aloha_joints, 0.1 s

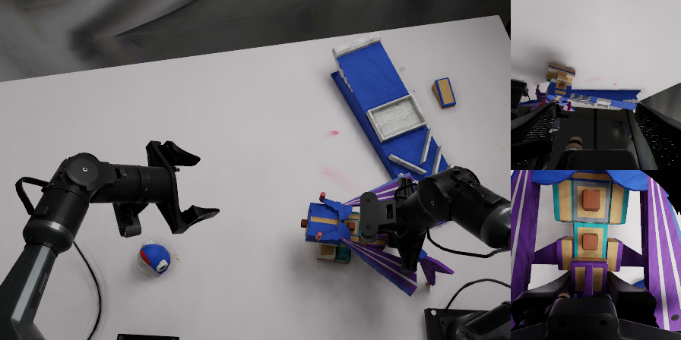R joints 21 76 -37 8 50 -63, 184 -196 86, 1 13 -99, 98 -19 -2, 31. L joints 1 81 -54 -46 59 -92, 270 138 209, 20 -65 -74, 96 29 1, 99. Camera -4 -1 843, 42 6 -91, -8 -99 -10
[0.020, 1.413, -0.950, -0.803, 1.037, -1.604, 0.99, 0.365, 1.324, -0.639, 0.146, 0.873, -1.091, 0.31]

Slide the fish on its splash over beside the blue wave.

[0.020, 1.413, -0.950, -0.803, 1.037, -1.604, 1.00, 0.323, 1.300, -0.637, 0.142, 0.925, -1.178, 0.00]
